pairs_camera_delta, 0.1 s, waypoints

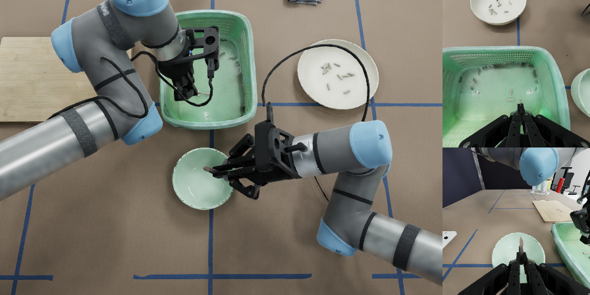R -3 51 746, -82 19 53, 1 -94 35, 11. L -67 -129 830, 20 35 91, -1 93 -36, 3. Camera 796, 1 -35 -94

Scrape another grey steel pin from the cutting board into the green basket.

R: position x=+0 y=+0 z=+0 rotation rx=-0.2 ry=+0.0 rz=+0.1 grip=-11 | L: position x=-1 y=-3 z=-1 rotation rx=+0.2 ry=+0.6 rz=-0.4 grip=-3
